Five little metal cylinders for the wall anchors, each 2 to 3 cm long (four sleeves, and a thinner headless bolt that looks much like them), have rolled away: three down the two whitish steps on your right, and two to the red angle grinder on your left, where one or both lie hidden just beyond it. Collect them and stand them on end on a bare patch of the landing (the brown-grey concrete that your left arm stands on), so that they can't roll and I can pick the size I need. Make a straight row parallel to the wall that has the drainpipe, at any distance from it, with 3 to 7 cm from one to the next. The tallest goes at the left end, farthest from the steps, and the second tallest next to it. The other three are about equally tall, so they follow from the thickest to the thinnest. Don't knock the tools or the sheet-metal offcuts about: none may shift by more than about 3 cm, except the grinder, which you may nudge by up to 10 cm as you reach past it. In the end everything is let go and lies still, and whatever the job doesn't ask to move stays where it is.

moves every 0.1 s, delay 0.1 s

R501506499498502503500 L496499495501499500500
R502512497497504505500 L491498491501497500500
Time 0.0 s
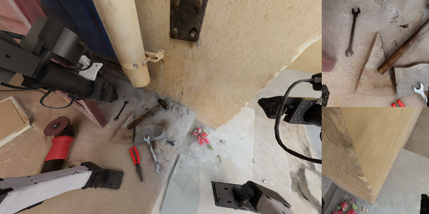C554 R594566298505556582600502492094 L440567312502589545600502491094

R504529495491510513500 L477497479503492500500
R505543492487516520500 L463492469506488499500
R507558491482523528490 L441492462508479500490
R509568490478528533490 L428494461508473501490
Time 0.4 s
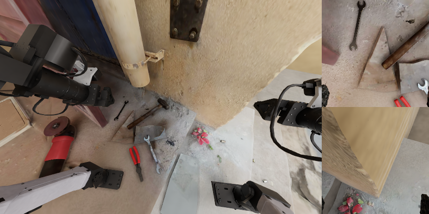C554 R594573298504563578598512485092 L434568307499589546600502498092

R511574491476533536479 L421502467504468502481
R510575491476535537484 L419508474500466503487
R508577491475537536476 L421512484498468503480
R506575492476538534484 L423513491497471502487
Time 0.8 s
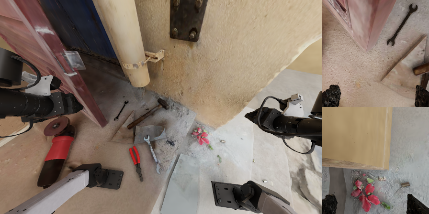C554 R597598296499582557580535452065 L407569296480587545593502537069

R504572494477538533479 L425511499499475501480
R504569497478539532486 L424511507501477501487
R503563499480540532493 L423514510502479500487
R500559501481540532500 L422514511503480501493
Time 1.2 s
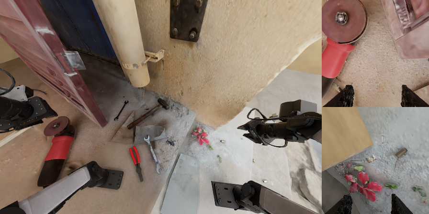C554 R599622292487594532544535417040 L381575293467589530574505567046

R497556501482538531500 L421514510505481501500
R495554501483536529500 L419512509506481502500
R493547501487529523500 L423506508507483504500
R493541501491523518500 L426501509508484506500
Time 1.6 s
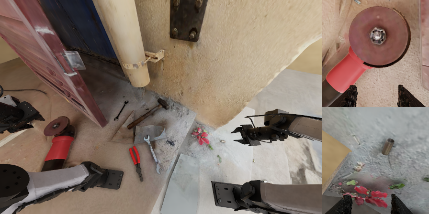C554 R599642292471594520503521402040 L357585292465592518555504583041

R494528501496515512500 L438496509508487506500
R494520500498510509500 L447495507508488506500
R495510500499506506500 L461492506507491505500
R494505499499504505500 L471491505506493505500
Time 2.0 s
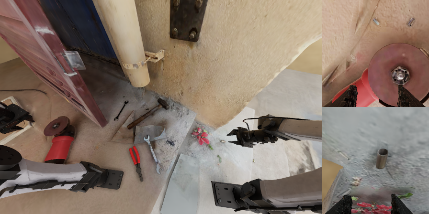C554 R599651292465592520488517402040 L339589293461591515543503590041

R493503497498503505500 L481489505505495504500
R492503495497503506500 L486488505505496504500
R492503494497503506500 L489489504504497504500
R491503494497502506500 L490490503504498503500
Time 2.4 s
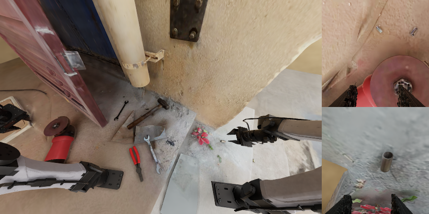C554 R600651293466592522487518403040 L336589293460590515540502592041

R491503494497502506500 L490490503504498503500
R491503494497502506500 L491490503504498503500
R491503493497502506500 L491490503504498503500
R491503493497502506500 L491490504504498503500
R491503493497502506500 L491490504504498503500
R491503493497502506500 L491490504504499503500
R491503493497502506500 L491490504503499503500
R492503493497502506500 L491490504503499503500
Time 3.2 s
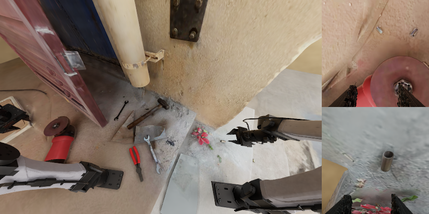C554 R599652293465591522486518403040 L335589293460590515539502592041

R494501495497502504500 L491490504503499503500
R496500496497501503500 L492491503503499503500
R496500496498501502500 L492491503503499503500
R497500496498500502500 L493492502503499503500
